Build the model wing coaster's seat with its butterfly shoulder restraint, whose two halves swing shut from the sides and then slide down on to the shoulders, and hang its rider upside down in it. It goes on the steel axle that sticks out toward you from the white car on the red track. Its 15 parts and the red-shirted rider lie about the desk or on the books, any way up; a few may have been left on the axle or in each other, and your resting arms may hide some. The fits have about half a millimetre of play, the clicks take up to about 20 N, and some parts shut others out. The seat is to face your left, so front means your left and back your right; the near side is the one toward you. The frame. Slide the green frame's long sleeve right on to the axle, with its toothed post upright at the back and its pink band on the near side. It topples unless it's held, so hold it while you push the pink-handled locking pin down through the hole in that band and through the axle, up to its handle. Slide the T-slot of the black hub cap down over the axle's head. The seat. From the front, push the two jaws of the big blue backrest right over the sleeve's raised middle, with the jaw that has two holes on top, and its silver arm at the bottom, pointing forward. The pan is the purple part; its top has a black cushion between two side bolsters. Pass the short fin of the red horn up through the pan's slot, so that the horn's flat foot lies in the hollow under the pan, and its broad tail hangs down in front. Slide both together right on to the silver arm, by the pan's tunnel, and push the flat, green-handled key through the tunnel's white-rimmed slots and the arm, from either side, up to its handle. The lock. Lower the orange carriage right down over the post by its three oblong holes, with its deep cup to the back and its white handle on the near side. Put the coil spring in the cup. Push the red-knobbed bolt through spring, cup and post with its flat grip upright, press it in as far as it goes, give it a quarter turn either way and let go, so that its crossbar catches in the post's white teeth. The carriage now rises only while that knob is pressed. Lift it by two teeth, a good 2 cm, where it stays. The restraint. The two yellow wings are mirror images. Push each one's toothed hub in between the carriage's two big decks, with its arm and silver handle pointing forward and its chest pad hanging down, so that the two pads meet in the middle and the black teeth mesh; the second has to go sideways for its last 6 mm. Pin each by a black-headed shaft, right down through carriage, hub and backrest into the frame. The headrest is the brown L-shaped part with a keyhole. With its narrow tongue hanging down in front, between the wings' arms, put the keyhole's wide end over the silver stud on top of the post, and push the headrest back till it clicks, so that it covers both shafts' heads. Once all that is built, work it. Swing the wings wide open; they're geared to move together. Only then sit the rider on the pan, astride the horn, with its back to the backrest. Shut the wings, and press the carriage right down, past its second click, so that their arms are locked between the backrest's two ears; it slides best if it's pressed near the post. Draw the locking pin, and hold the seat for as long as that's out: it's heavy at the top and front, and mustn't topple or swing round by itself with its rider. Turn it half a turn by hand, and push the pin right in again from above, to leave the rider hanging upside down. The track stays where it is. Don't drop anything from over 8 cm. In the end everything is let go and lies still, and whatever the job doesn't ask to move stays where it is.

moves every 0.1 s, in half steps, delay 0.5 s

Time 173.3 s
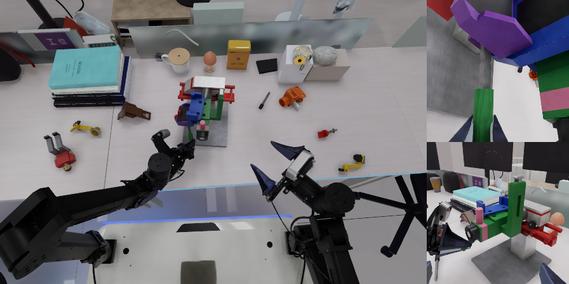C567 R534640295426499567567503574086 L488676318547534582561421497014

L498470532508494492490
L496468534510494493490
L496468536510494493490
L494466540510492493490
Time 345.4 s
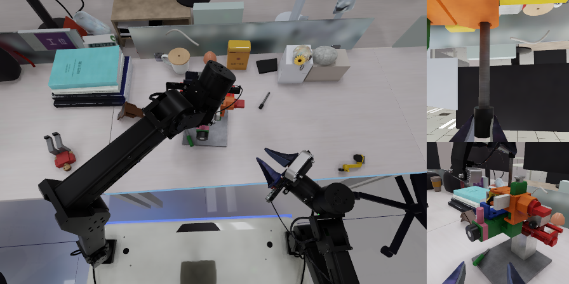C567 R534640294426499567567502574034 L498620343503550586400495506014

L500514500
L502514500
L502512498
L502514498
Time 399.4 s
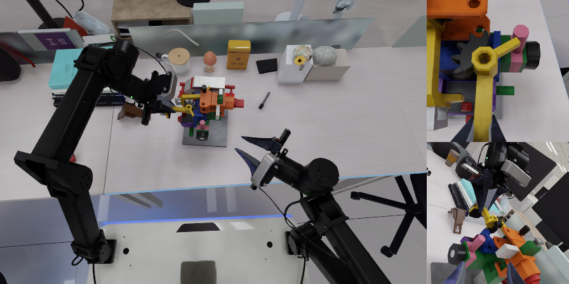C567 R520632298416500554545444570034 L476647330570571494492500400012

R518520497475506517500
R514518499477506515500
R516520499479506513500
R516520499479506513500
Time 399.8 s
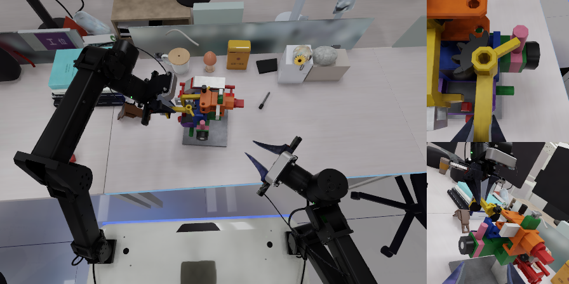C567 R527634296420498560557467575034 L475647330570571494492500400012

R512516499483504511500
R512516499483504511500
R512518499483504511500
R512518499483504511500
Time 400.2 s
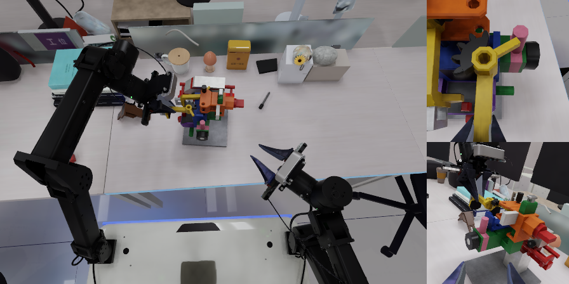C567 R530636295422498563562483576034 L475647330570571494492500400012

R510516501486504509500
R506512502490502505500
R504510502494502502500
R502508502
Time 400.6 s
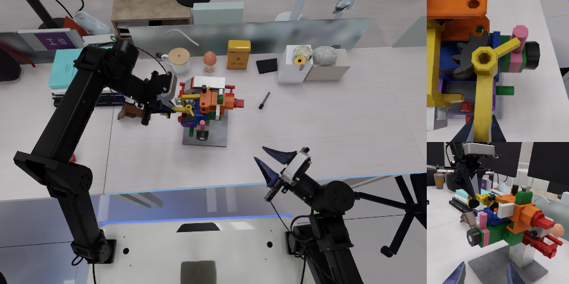C567 R533638294424498565565495576034 L475647330570571494492500400012

R502508502
R502508504
R502508504
R502506502
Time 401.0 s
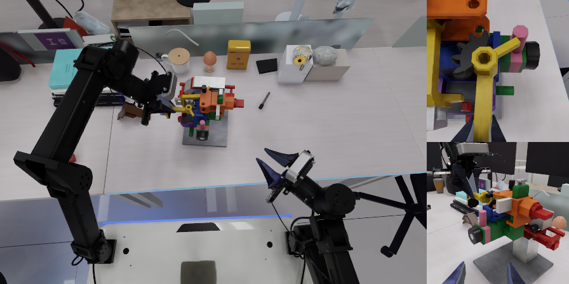C567 R534639294425498566566501575034 L475647330570571494492500400012

R502504502
hold
hold
hold
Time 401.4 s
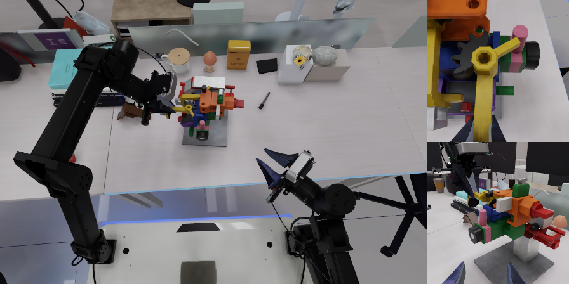C567 R534639294425498566566502575034 L475647330570571494492500400012

L500498502500498502490
L500496502500496504490
L500496502
hold
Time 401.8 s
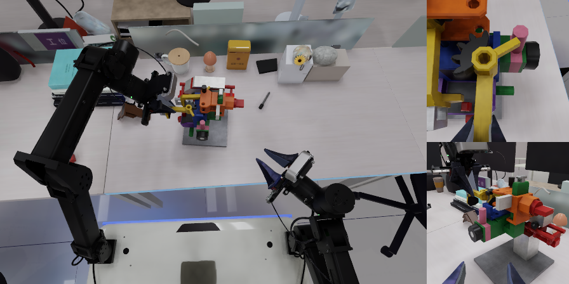C567 R534640294425499566566502575034 L475647330570571494492500400012

L504498500
L508498500
L512498501
L514496501
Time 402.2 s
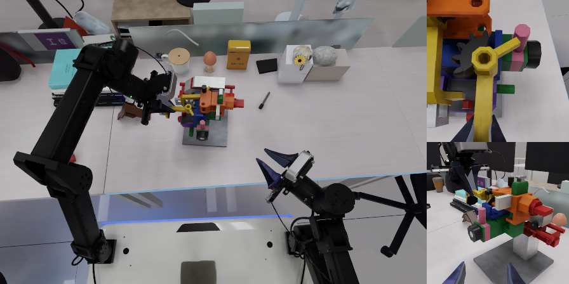C567 R534640294425499566566502575034 L475647330569572495494499400012

L512498503
L512500503
L512500503
L514500503
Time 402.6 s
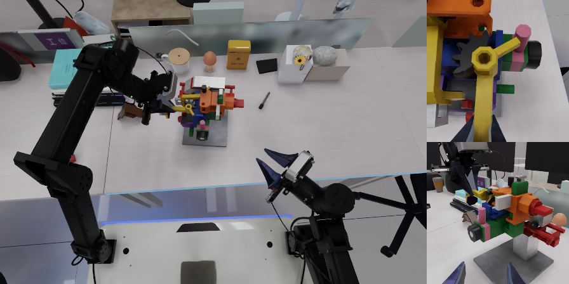C567 R534640294425499566566503575034 L476647330569572495494499400012

L512500503
L512500503
L514502503
L514502503
